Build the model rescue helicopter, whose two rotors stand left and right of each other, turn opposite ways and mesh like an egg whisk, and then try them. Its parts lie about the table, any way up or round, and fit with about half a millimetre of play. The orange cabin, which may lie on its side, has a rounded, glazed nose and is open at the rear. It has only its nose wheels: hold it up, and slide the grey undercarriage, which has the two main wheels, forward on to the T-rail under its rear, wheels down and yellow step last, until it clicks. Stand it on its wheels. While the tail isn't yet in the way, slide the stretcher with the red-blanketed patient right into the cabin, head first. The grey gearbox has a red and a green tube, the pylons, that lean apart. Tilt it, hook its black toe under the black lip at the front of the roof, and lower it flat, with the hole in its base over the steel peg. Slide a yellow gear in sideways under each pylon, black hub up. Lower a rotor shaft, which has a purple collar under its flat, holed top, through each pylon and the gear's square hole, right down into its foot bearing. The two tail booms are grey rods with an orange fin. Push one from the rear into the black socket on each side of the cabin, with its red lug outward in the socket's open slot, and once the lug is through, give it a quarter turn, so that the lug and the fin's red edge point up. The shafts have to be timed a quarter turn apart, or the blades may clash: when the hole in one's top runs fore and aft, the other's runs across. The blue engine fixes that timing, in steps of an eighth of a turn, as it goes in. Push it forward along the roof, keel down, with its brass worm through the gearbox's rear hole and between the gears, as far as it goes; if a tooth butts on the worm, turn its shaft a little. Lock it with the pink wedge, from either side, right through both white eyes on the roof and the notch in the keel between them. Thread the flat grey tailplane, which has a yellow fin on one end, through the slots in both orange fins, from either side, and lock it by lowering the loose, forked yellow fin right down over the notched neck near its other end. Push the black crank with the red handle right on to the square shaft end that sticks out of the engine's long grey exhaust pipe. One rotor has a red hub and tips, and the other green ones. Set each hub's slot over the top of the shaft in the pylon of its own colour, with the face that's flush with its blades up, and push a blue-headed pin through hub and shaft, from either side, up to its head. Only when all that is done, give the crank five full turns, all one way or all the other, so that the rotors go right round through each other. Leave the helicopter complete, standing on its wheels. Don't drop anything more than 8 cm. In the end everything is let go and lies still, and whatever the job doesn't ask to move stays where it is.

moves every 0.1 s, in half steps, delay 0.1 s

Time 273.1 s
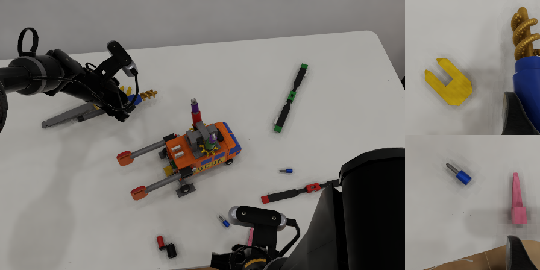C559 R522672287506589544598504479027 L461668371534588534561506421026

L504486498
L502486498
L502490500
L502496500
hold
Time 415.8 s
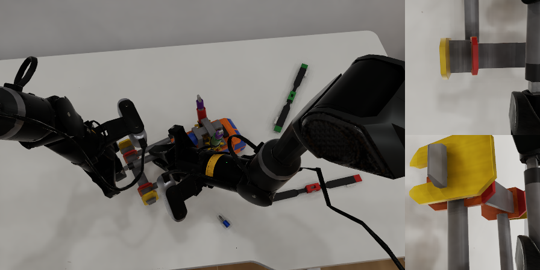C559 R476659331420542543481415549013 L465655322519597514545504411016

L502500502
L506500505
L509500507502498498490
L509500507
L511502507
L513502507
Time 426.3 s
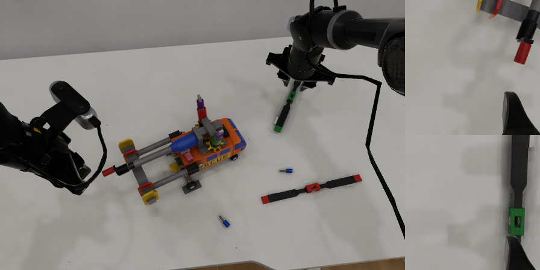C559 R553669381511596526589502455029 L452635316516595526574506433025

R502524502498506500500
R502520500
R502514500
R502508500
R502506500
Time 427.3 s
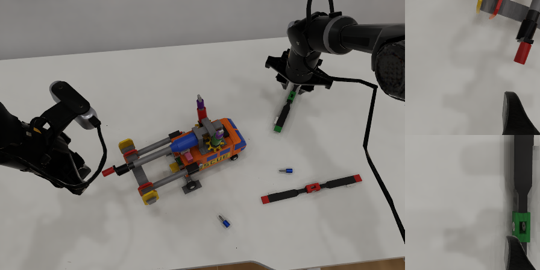C559 R553672382512596526588502453029 L452635316516595526574506433025

hold
R504518500
R506532503
R506534503
R506532505
R501526510
R499520512
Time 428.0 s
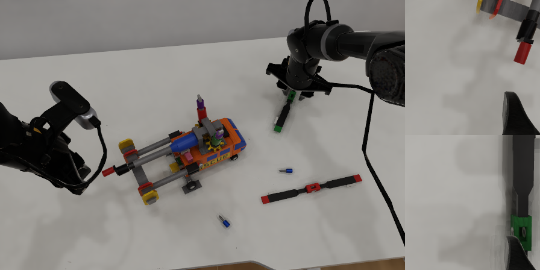C559 R555679382513596524588500452029 L452635316516595526574506433025

R499516512
R497512510
R497512510
R497514512
R497514512
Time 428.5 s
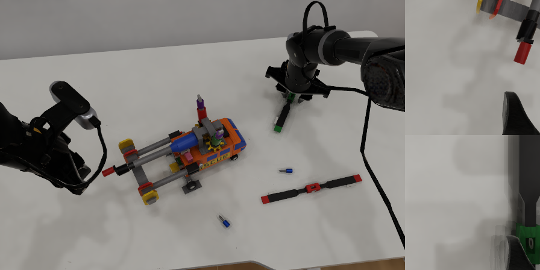C559 R555682383513596524588500452029 L452635316516595526574506433025

R497510508
R497504506
R497500506
R497498508
R495498508
R495498506
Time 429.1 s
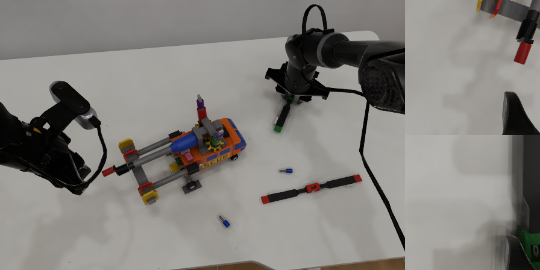C559 R555683383513596524588500452029 L452635316516595526574506433025

R496500504
hold
hold
hold
hold
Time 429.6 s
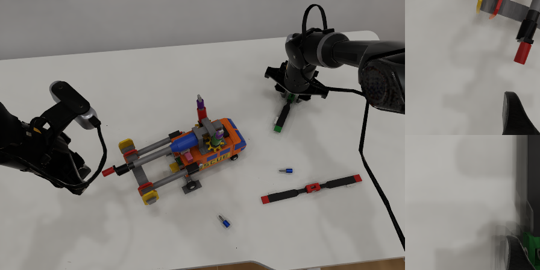C559 R555683384512596525588502452029 L452635316516595526574506433025

R500500498500500500478
R500500498500500500478
R500500498498500500490
R500500498498500500494
R500500498500500500494
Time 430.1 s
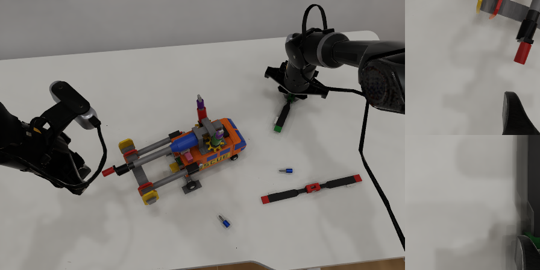C559 R555683384512596525588502452014 L452635316516595526574506433025

R500500498500500500494
R500484498
R500468496
R500450498
R500436502
R500450502
R500472498
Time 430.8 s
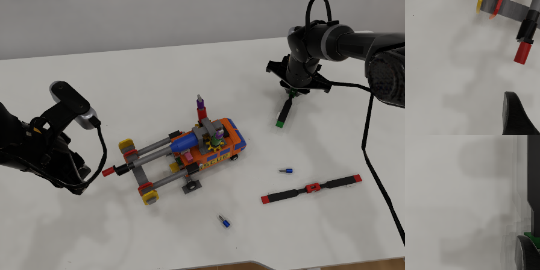C559 R555675384512596527588502453014 L452635316516595526574506433025

R500490496
R501496494
R500494496
R500494496
R500494498
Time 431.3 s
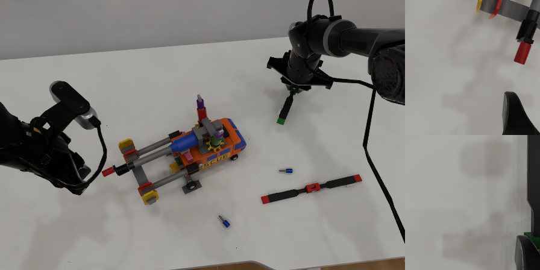C559 R555675384512596526588502453014 L452635316516595526574506433025

R500494500
R500496500
hold
hold
hold
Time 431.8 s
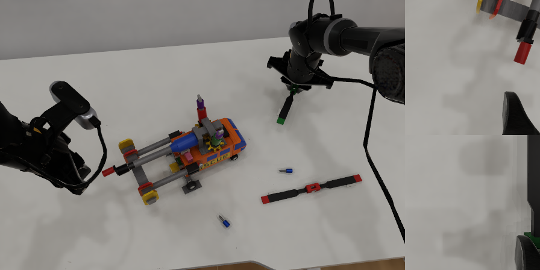C559 R555674384512596526588502453014 L452635316516595526574506433025

hold
R488484495498488500490
R477468490496478498490
R463454484496464496490
R456450479496456496490
R448454475496450496490
R449458473496448496490
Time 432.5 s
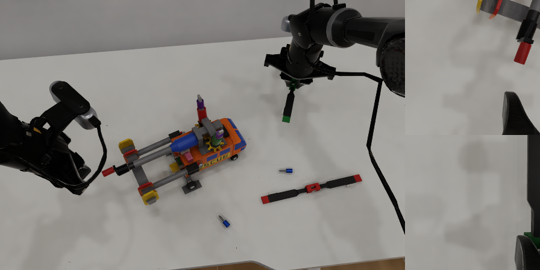C559 R550666380508596525596499473014 L452635316516595526574506433025

R451460471496448496490
R453462469496448496490
R453464469496448498490
R453464467496448498490
R453466467498448498490
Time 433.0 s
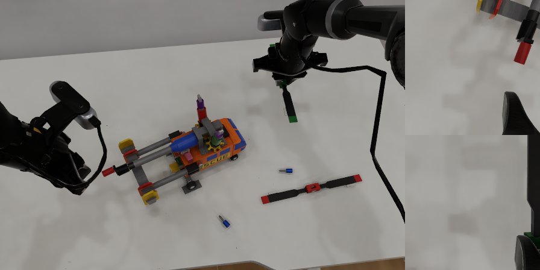C559 R542657374501597524600497509014 L452635316516595526574506433025

R455466465500448496490
R455468465500448496490
R455468465500448498490
R455468465502448498490
R458468463502448498490
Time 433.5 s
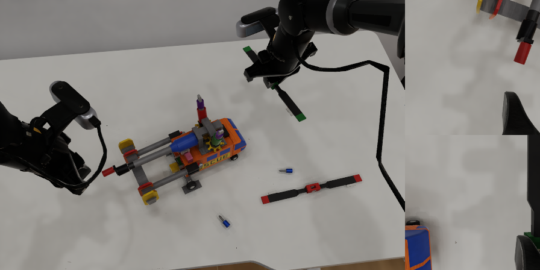C559 R534650366494597522590495544014 L452635316516595526574506433025

R458470461502448498490
R460470462502448498490
R460472460504448498490
R460472460504448498490
R462474460504448500490
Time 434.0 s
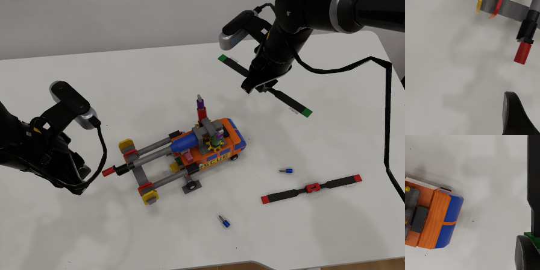C559 R527643357487597520566494575014 L452635316516595526574506433025

R462474460506448501490
R462474458506448501490
R464476458506448501490
R464476460508448501490
R466478458508450501490
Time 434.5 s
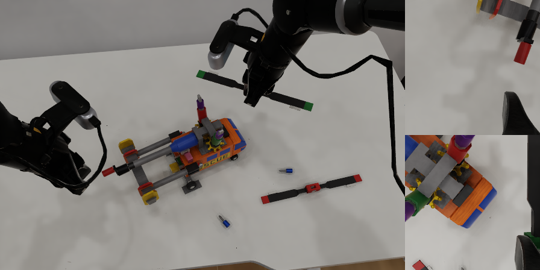C559 R522638350480597517538491592014 L452635316516595526574506433025

R466478458508450501490
R466480458510450501490
R466482458510450501490
R468482456510450503490
R468484458512450503490
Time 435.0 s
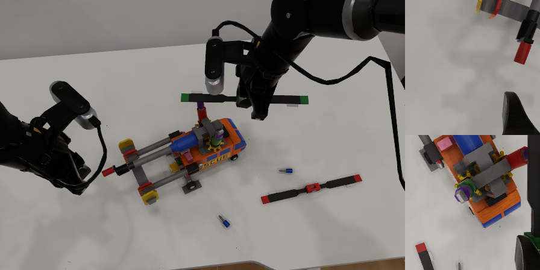C559 R518634340475596513504487599014 L452635316516595526574506433025

R468486460512450503490
R468488460514450503490
R470490463514450503490
R470498463514450505490
R471506467514454505490
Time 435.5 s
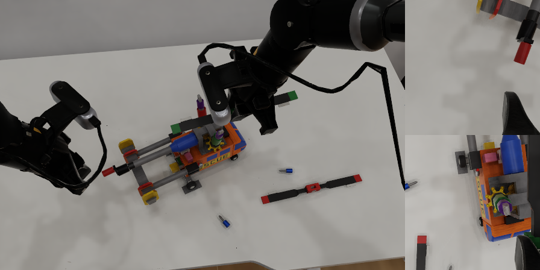C559 R514632332469595509469481593014 L452635316516595526574506433025

R476506477510468503490
R483512492508482503490
R486516501506492503490
R487520505504496502490
R488524503
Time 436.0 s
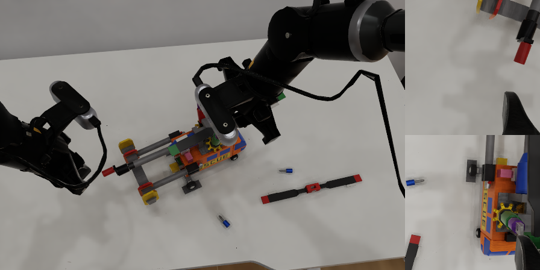C559 R512633329466594508455476586014 L452635316516595526574506433025

R488528501500498500490
R490528501500496500490
R490528501
R490520501
R492516501
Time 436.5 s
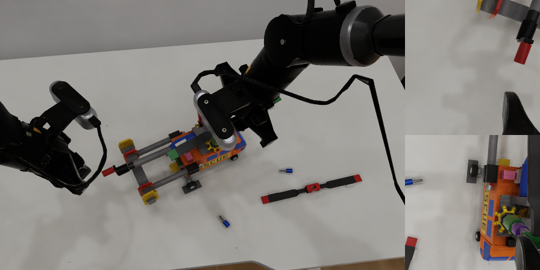C559 R511636329466594507453477585014 L452635316516595526574506433025

R492512501
R492510501
R494510499
R494510499
R494508499
R496506500
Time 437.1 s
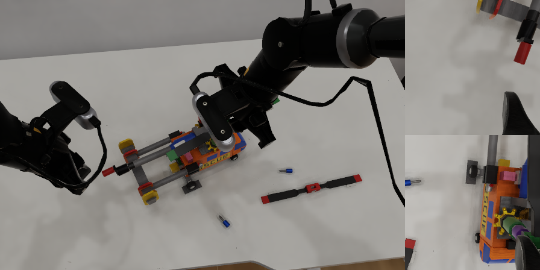C559 R510637330466594507454476585014 L452635316516595526574506433025

hold
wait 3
R500502500500502500490
R498504500500506500490
R498508500500508502490
R498508500498510502490
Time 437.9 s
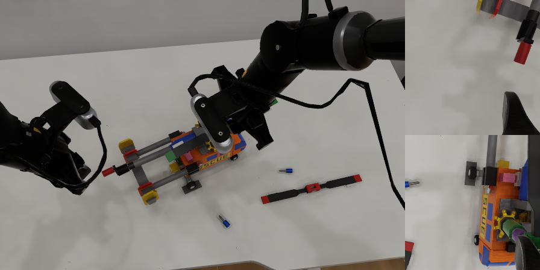C559 R510638330465593508455476586014 L452635316516595526574506433025

R500506500498508500490
hold
hold
hold
hold
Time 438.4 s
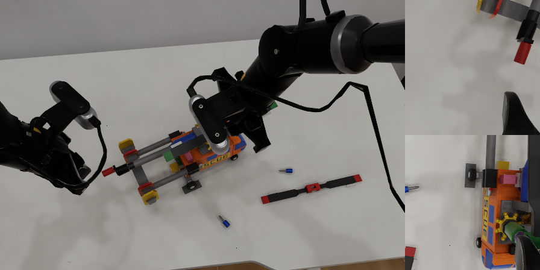C559 R509639329465593509457476587014 L452635316516595526574506433025

hold
R504502504
R503502506
R504500504
R504498504500498502490
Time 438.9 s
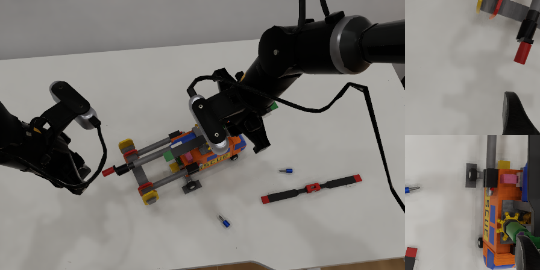C559 R509639329466594508458477588014 L452635316516595526574506433025

R501498506
R501500506
R499504506
R499508508
R497506508
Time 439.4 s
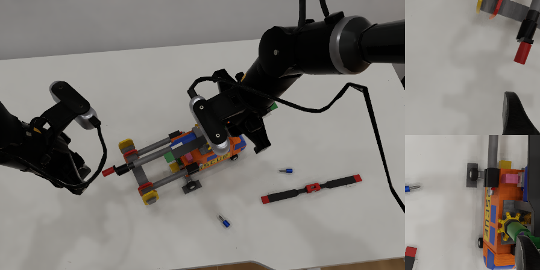C559 R509640329465593508457477587014 L452635316516595526574506433025

R499506506
R499506506
R499506506
R501506506
R501506506
R502506504
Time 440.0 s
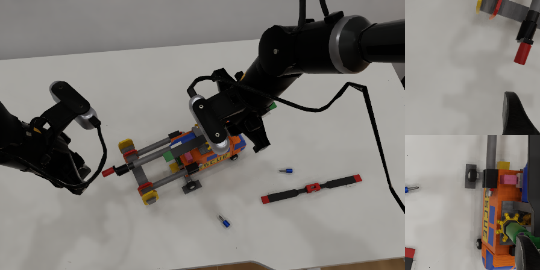C559 R509640330465593508457476587014 L452635316516595526574506433025

R502506504
R502506502
R502506502
R502506500
R502506500
R504508500
R504508500
R500500500498500498490
R496492500494500495490
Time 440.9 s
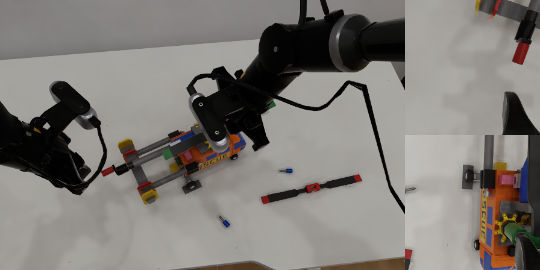C559 R509639331464593508457476587014 L452635316516595526574506433025

R496494498494500495490
R500494496
R500488496
R498482496
R496480496
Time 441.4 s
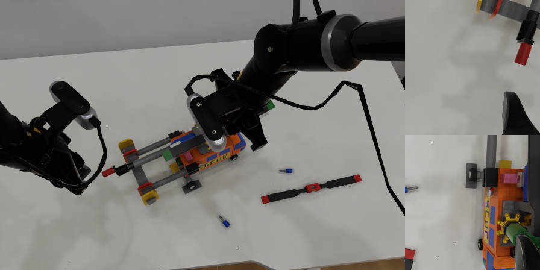C559 R509641331466594506457479588014 L452635316516595526574506433025

R496480498
R496480500
R498484500
R498488500
R498492500
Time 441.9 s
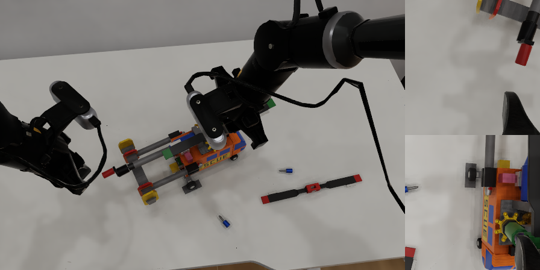C559 R509640331466594506457479588014 L452635316516595526574506433025

R498496500
hold
hold
hold
hold
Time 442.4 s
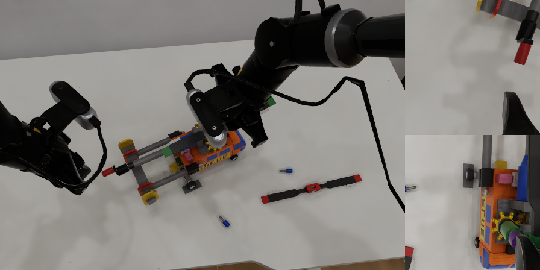C559 R509639331466594507457478588014 L452635316516595526574506433025

R503502494502500502490
R505502492506502505490
R505504490
R500504496
R498504498
hold
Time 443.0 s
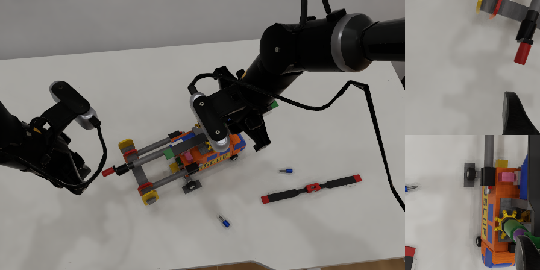C559 R510639330465593509458476588014 L452635316516595526574506433025

R498502498
R498502498
hold
hold
hold
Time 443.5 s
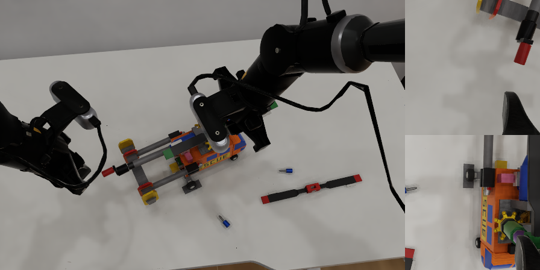C559 R509639330464593509459476588014 L452635316516595526574506433025

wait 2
R500500498
R500500498500498498490
hold
R502502500
hold
R504508504
R503514506
R503512506
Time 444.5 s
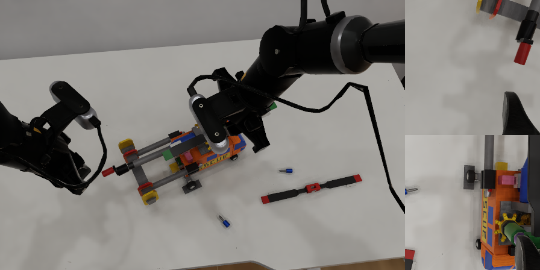C559 R509639330464593509458476588014 L452635316516595526574506433025

R501512506
R501510506
R501508506
R501508506
R501508506
R500506504
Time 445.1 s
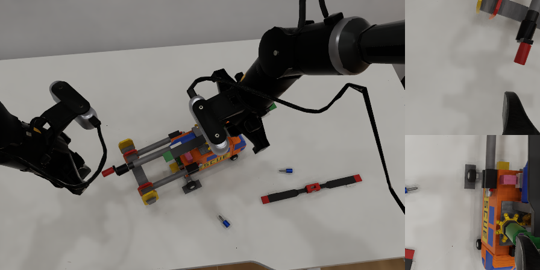C559 R509641330465593508457476587014 L452635316516595526574506433025

R500504502
hold
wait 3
R502504502500502500490
R502508502
R500512502500504502490
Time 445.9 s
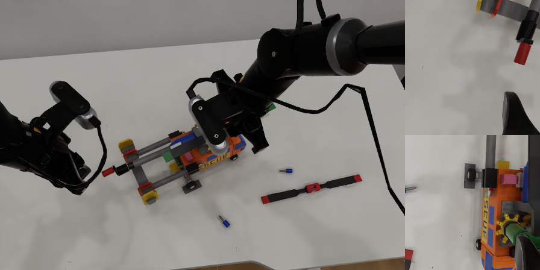C559 R509642330465593509458476587014 L452635316516595526574506433025

R500514502
R500510500
R500508498
R500504498
R502504498
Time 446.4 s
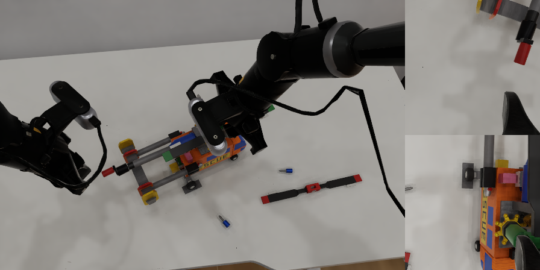C559 R509643331464593509458475588014 L452635316516595526574506433025

R502504498
R502504498
R502504498
R502504498
R502504498
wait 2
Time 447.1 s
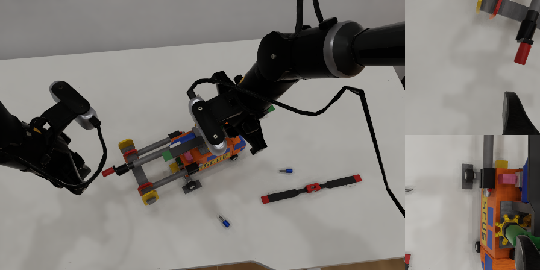C559 R509643331464593509459475588014 L452635316516595526574506433025

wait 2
R500502498500500498514
R500502498500500498510
R500502498500500498506
R498496500
R498492500
R498492502
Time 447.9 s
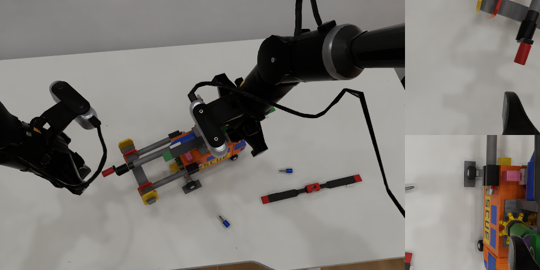C559 R509644331465593509459476588023 L452635316516595526574506433025

R504480498
R508466497
R513454495
R515452492
R515468492
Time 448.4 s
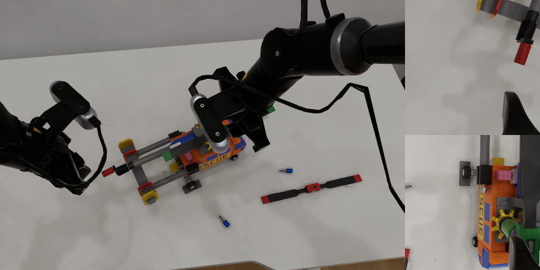C559 R510638331464593511459474588023 L452635316516595526574506433025

R511482493
R507494495
R505496494
R505496494
R505496494
R504496496
